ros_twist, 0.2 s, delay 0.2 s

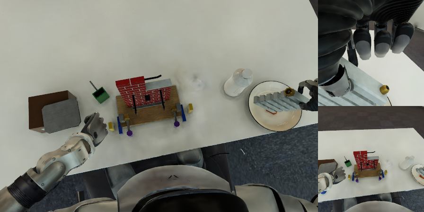R 233 -385 166, 5 5 -100, -98 18 -5, 23, tips -5 -73 136, -7 -109 136, 3 -76 82, 19 -75 79, 34 -83 75. L 199 230 95, 22 65 -73, 57 -69 -45, 33, tips -12 74 133, -12 119 132, 1 81 78, 15 83 79, 31 83 74. Camera 83 26 718, 28 -2 -96, -8 -100 0

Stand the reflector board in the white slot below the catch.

right_twist: {linear: {x: 0.000, y: 0.000, z: 0.000}, angular: {x: 0.00, y: 0.00, z: 0.00}}
right_gripper: {position: 0.008}
right_thumb: {thumb_x: 0.000, thumb_y: 0.000, thumb_z: 0.000}
right_index: {index_x: 0.000, index_y: 0.000, index_z: 0.000}
right_middle: {middle_x: 0.000, middle_y: 0.000, middle_z: 0.000}
right_ring: {ring_x: 0.000, ring_y: 0.000, ring_z: 0.000}
right_little: {little_x: 0.000, little_y: 0.000, little_z: 0.000}
left_twist: {linear: {x: 0.049, y: 0.040, z: -0.007}, angular: {x: 1.28, y: 0.55, z: -0.70}}
left_gripper: {position: 0.030}
left_thumb: {thumb_x: 0.000, thumb_y: 0.000, thumb_z: 0.000}
left_index: {index_x: 0.000, index_y: 0.000, index_z: 0.000}
left_middle: {middle_x: 0.000, middle_y: 0.000, middle_z: 0.000}
left_ring: {ring_x: 0.000, ring_y: 0.000, ring_z: 0.000}
left_little: {little_x: 0.000, little_y: 0.000, little_z: 0.000}
